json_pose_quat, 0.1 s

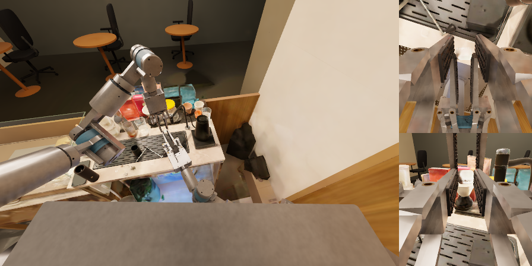R 489 177 230, 86 50 0, 50 -86 0, 18. L 515 191 241, 0 0 -100, 50 -87 0, 25. Base. Camera 55 1 781, 62 0 -78, 1 -100 0
{"right": {"position": [0.489, 0.177, 0.230], "rotation": [0.184, -0.683, -0.183, -0.683], "gripper": 0.018}, "left": {"position": [0.515, 0.191, 0.241], "rotation": [0.002, 0.966, 0.258, 0.002], "gripper": 0.025}, "base": [0.000, 0.000, 0.000]}

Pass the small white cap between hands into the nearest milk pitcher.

{"right": {"position": [0.489, 0.176, 0.229], "rotation": [0.184, -0.684, -0.183, -0.682], "gripper": 0.004}, "left": {"position": [0.515, 0.191, 0.240], "gripper": 0.010}}
